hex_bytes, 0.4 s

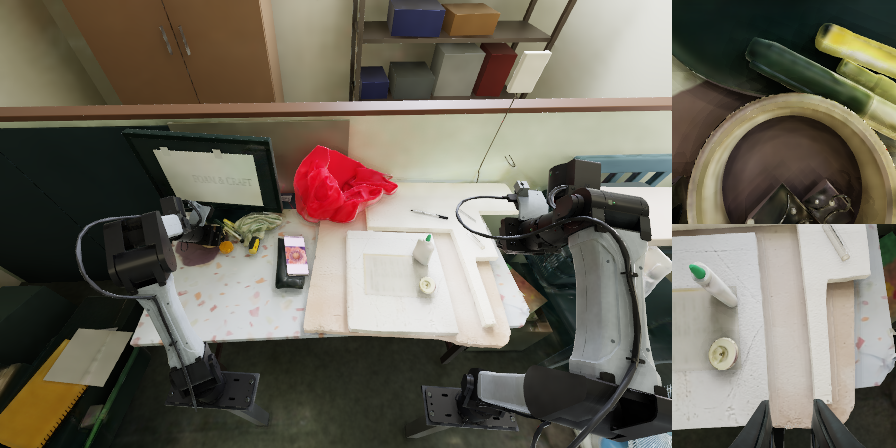R 377 496 370, 2 89 46, 100 1 -5, 21. L -441 791 616, 8 82 56, 99 0 -14, 95. Camera 814, 1 76 65, 100 -1 0

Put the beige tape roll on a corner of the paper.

800800800800800800C798088077FD7EB8047FA333
